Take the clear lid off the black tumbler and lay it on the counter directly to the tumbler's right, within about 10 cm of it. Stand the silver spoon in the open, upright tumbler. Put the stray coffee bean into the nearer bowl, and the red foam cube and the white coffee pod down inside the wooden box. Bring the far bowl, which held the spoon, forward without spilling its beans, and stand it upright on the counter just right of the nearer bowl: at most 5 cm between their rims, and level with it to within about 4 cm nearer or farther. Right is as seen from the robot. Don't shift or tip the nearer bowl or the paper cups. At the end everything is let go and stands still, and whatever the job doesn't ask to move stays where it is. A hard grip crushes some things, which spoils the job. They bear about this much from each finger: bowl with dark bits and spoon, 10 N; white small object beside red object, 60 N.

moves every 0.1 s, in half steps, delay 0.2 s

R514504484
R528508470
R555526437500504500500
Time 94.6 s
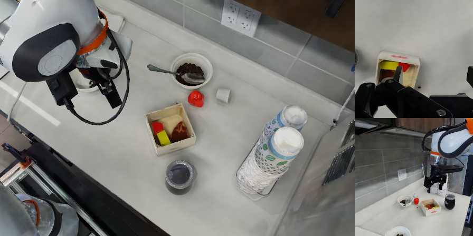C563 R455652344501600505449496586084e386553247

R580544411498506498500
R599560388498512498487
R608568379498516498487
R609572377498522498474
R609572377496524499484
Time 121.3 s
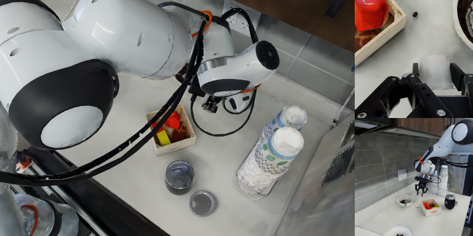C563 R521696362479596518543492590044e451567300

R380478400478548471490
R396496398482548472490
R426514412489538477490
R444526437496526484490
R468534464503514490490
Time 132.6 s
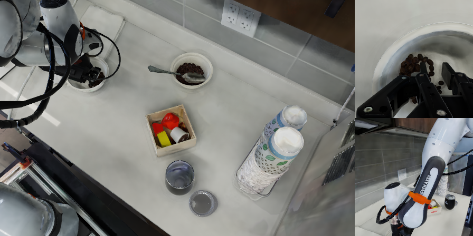C563 R417711394497600498406498535024e421562315

R503494518
R501496508
hold
hold
hold
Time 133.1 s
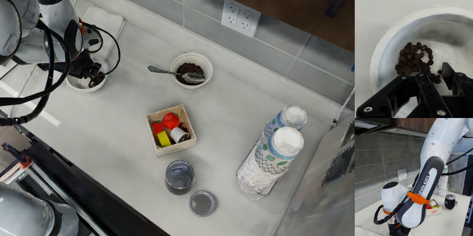C563 R418710398500600500406500535024e420562315

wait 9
R500478498500498500500
R500454498500496498500
R514428498493470491500
R528406498484446484500
R559408499479426479500
R581420502476416477500
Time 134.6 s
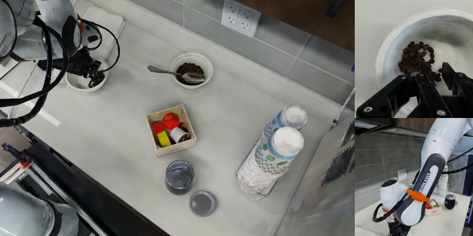C563 R420704397504600496403504526024e419561313

R605442501474412477508
R621460500474410477508
R634474501472408478513
R639482500473408480507
R637486500471408480513
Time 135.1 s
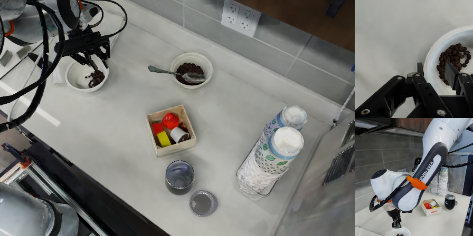C563 R439692396526596488407521471034e419558309

R636490502471408480507
R630494503471408480510
R622498506471408480505
R606506509473408482500
R592512509473406484500
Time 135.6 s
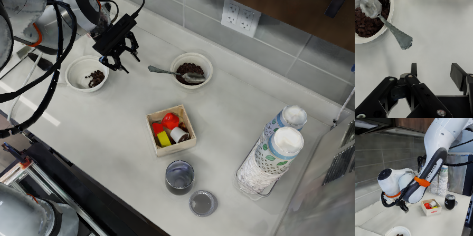C563 R464689394546588489437524426050e423558308

R572530506476414487500
R555544506478424491500
R535552507486448498500
R522554509490468503500
R512550512495482507500
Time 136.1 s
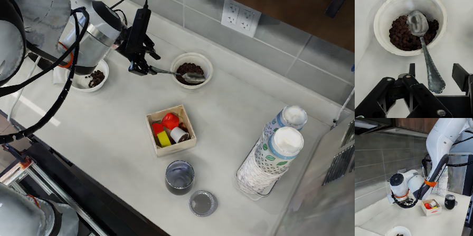C563 R483691395560580503484515402052e427560309

R511544517499488506500
R507532521501490506500
R503524520503492506500
R497518519503492508500
R494514517503494508500
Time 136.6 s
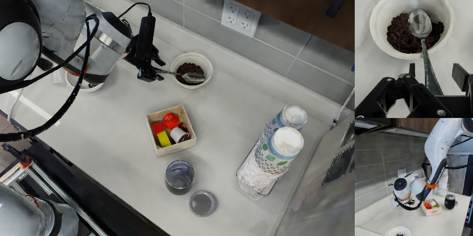C563 R487697394561579504492511401052e430562312

R494512515503494508500
R494512515503494508500
R496512511501496506500
R497508507
R499504504
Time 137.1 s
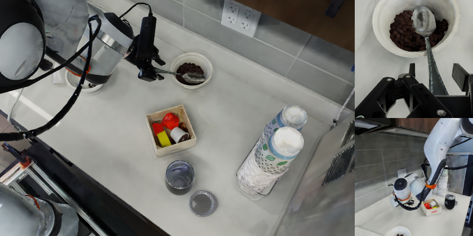C563 R487698395559580506493513401052e431563313

hold
hold
hold
hold
hold
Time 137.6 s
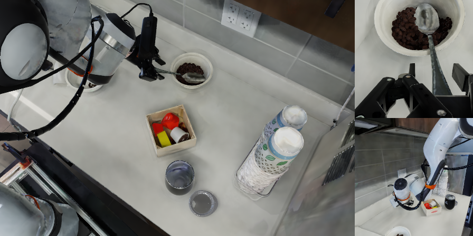C563 R487699396559581507495512401052e431564313

hold
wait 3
R498500498500500500460
R500500498500500500460
R500498498500500500460
R500498498500500500460
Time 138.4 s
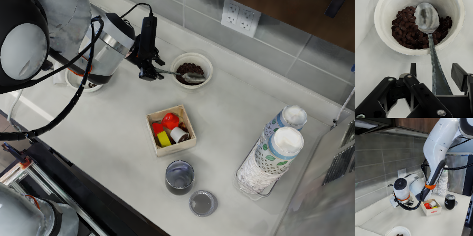C563 R486699396558581507494512401045e431564313

R500498498500500500469
R500498498500500500477
R500498498500500500480
R500498498500500500480
R500498498500500500480
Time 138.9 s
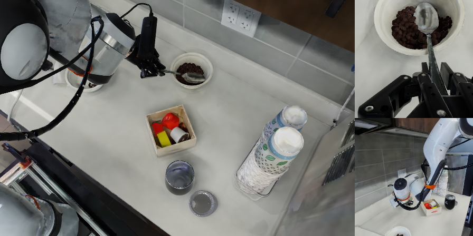C563 R486699396558581507494512401020e431563313

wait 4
R492482497
R484464498
R477444493
R474430486
R484416448502502498490
R497408411502506500490
R511402371510518513490
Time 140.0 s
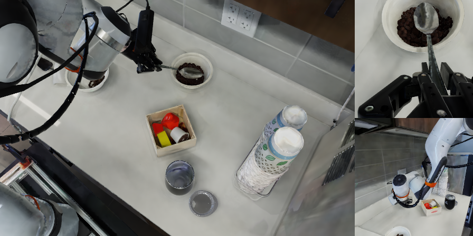C563 R483693397557582508495513401020e429560308

R518396348518530528490
R521394339528538540490
R520392335535542545490
R517392338538546549490
R509396341540548551490
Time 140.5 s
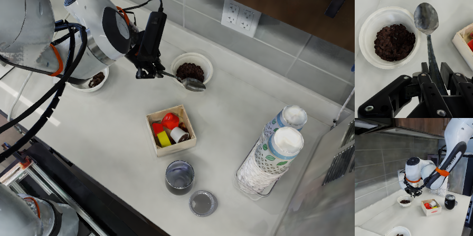C563 R487676376545589506475519405020e420550287

R504400346540548555490
R498404347539550557490
R490408352539550561490
R487410356540548563490
R489414358540548565490
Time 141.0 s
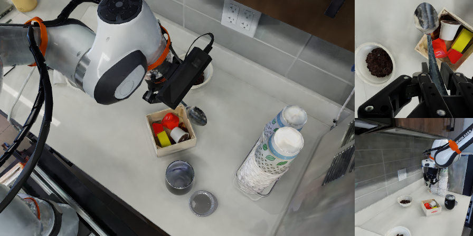C563 R495656342514597520434524429020e406549255

R497416355538548563490
R506426360535546558490
R513434367530542552490
R517460396520528538490
R519482424509514523490
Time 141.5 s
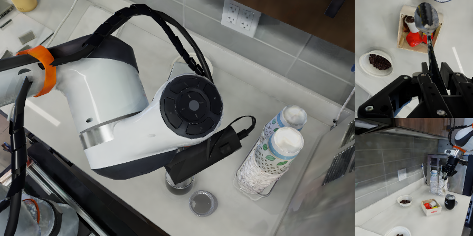C563 R495643317490590541411510456020e398554237

R514496459500506514490
R510500482497502508490
R509500493495500507490
R509500495495500507490
R509500495495500507490
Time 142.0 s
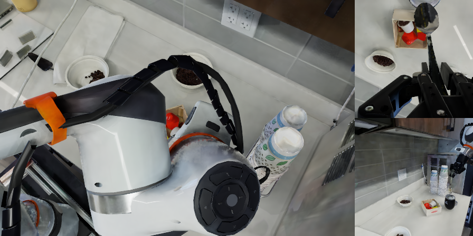C563 R496640305484585550406503465020e396556234

R509498495495500507490
R509498495497500505490
R508498497
R504500499
hold
hold
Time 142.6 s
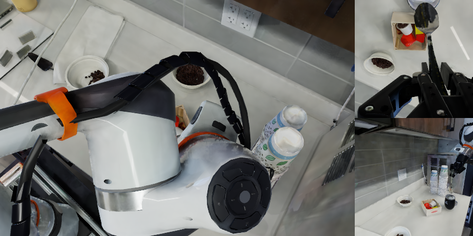C563 R497640305482586548406500465020e398555235

hold
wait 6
R498514498
R497532496498500500490
R498554498494500499490
R500572502491500495490
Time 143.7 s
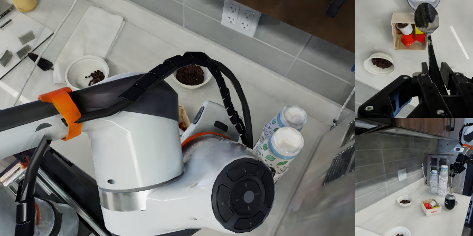C563 R497641304482586548406499465020e399555235

R505590507485500492490
R506600511480500489490
R506606515476498487490
R505608518472498486490
R503606522469500484490
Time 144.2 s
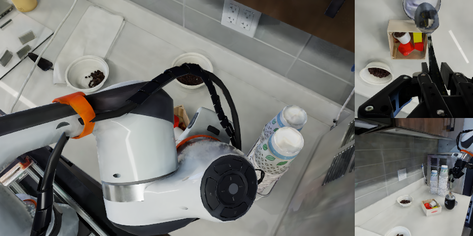C563 R496653306483589543406499465020e402553238

R501604522467500485490
R503592518470500486490
R502580512474500488490
R507556503482500490530
R508536497489500492530
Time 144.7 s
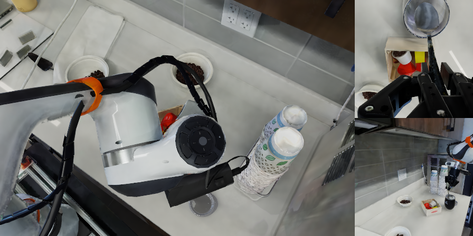C563 R495669311488595528406499465020e408550245

R509520493493500493529
R507514493495500495522
R507512493495500495514
R507512493495500495505
R505512495
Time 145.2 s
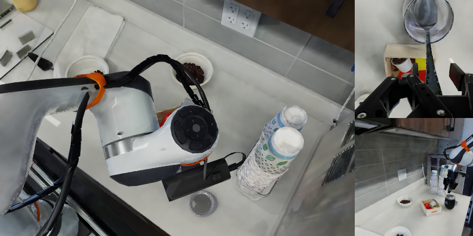C563 R495672311490596525406499465047e410549249

R501510494
R501506494
R501502494
R501500496
hold
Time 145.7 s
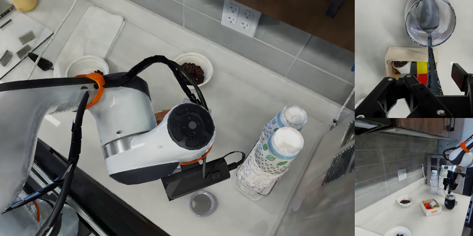C563 R496674311492597523406500465050e410549250

hold
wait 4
R504482487
R508466473
R515438465
R517412465
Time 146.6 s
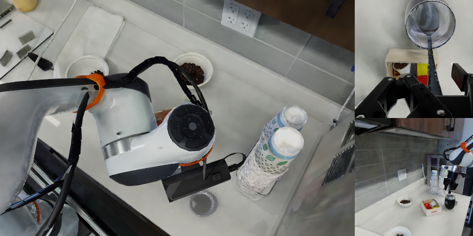C563 R496674310492597523406501466050e410549250

R518400512505508503500
R519398558505518503500
R519428613503534506500
R520458653503546508500
R524502674502556512491
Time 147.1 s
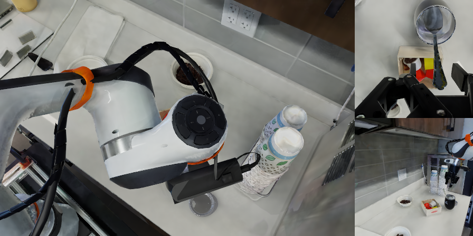C563 R502660310496597524404503472050e406550248

R537538681500562512491
R546574673496566515483
R551594666494568515490
R552610660490572516482
R549620657488574516490
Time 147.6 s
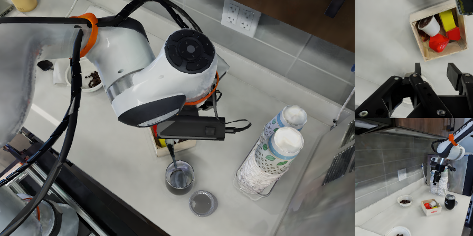C563 R505660339502596526400500508034e414548262

R541624658484578516480
R533624659482580515488
R516616665480580515486
R503606671478580513495
R488584664478576513500
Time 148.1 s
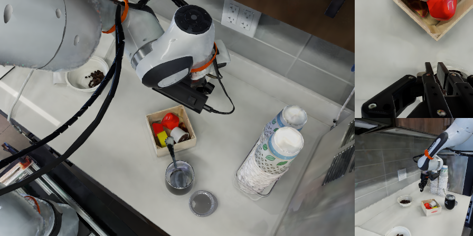C563 R509680365504599517416494554009e429553292

R476566653475570512500
R477544617477554509500
R484528585481540507500
R496516545484524504494
R505508518488512504514
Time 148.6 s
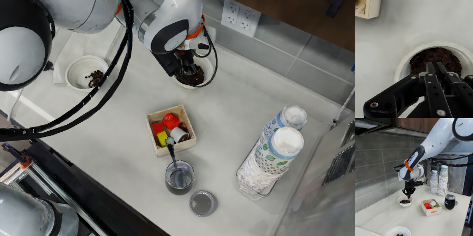C563 R504694392501600505447496585005e434566315

R507504503490506503500
R502502498492502503500
R498502498492502503494
R494504499492500503487
R496504501494500503487
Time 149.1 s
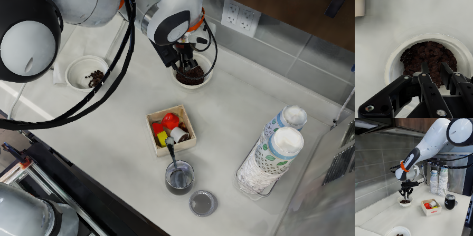C563 R505695396501600503454498589019e434570320

R496504503
hold
hold
hold
hold
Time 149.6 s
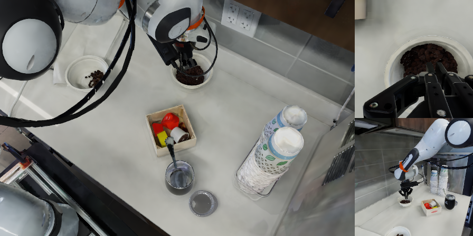C563 R504695396500600500454500589006e434571321

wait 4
R493514497
R489532496
R489550496
R490564497
R484558498
R479546497
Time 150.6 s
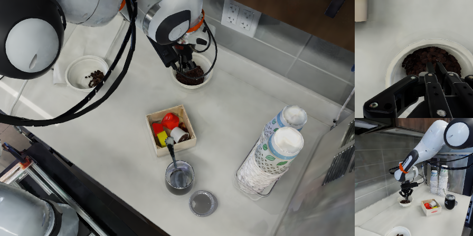C563 R503700395499600497454502589006e434572322

R466528491506500499494
R458512486508500499514
R440502476508500499500
R423494469508502499500
R409490459508502499494
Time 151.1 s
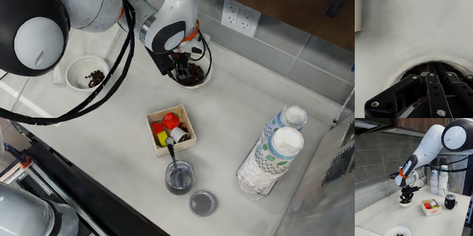C563 R500706393499600497453503588007e433573324

R404488453508502499486
R404488449506500499486
R405488445506500499495
R407488445
R409488445
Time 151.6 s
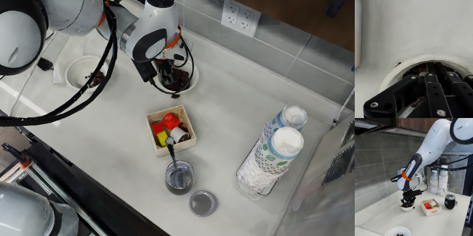C563 R486706388499600498454502589005e428567319

R411488444506500497500
R411488446506498497494
R411488446506498497514
R411486446506498497500
R410486449506500497500
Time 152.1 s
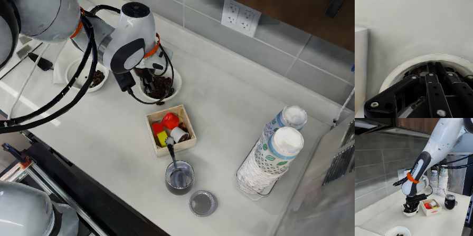C563 R471707380498600497454502589003e423561313

R410486449506500497494
R410486451508498497487
R412486450508498497487
R419486455508498497500
R427486458508498497500
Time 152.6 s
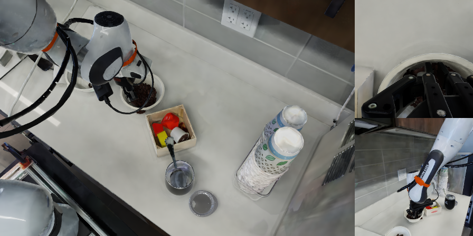C563 R456707372499600497454502589008e419556306

R436486465508500499500
R445486470508500499500
R452486475508498499494
R454486476508498499514
R474474488508498499500
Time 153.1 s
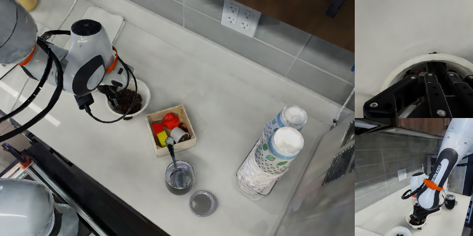C563 R445706366499600497455502589005e416553299

R492462497508498499500
R503432504508498499500
R506408501506500499494
R506380497504500499540
R503362495504500499540
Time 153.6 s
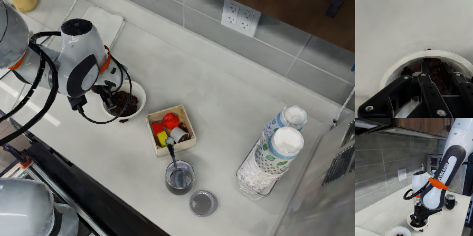C563 R442701365500600498454502589018e416551291

R503374493504500499540
R501394492504500499540
R501432490504500499540
R501462492504500497540
R501484494502500498534
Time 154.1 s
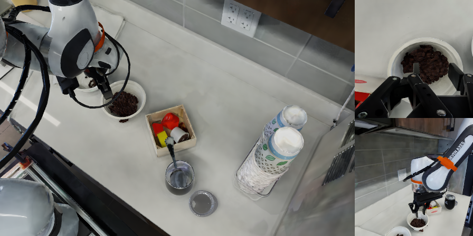C563 R442683365499600499454501589046e416548276

R501494494502498498526
R501496492500498498518
R501496494500498498510
R501496494
R499496494
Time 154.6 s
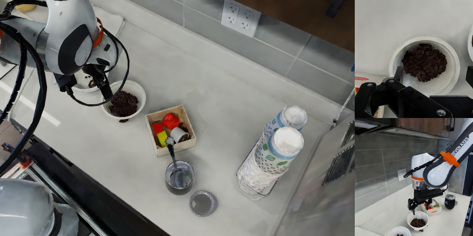C563 R443680365499600499454500589084e416547272

R499496496
R499496496
R500496498
hold
hold
